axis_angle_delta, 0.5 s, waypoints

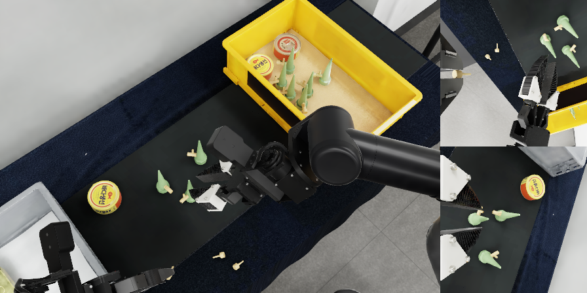R 525 1 98, 54 23 -81, 39 -92 0, 31. L 386 186 232, -10 -73 -68, -36 -61 71, 12. Camera 172 233 1117, 35 -29 -89, -64 -77 0

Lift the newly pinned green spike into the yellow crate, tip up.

right position: 2.4 1.2 -3.4; rotation: -0.65 0.71 0.25 0.2; gripper: 2.8
left position: 0.0 0.0 0.0; gripper: 0.0
